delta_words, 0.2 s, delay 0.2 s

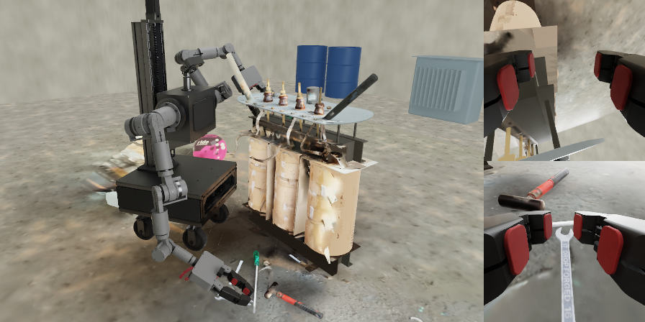R 31 1166 1365, 85 47 -24, -27 0 -96, 46. L 149 493 2289, 51 84 -19, 75 -33 56, 106. Camera 1199, 0 34 94, 100 0 0

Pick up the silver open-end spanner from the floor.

R down 5 tipaway 0 open 8 L right 0
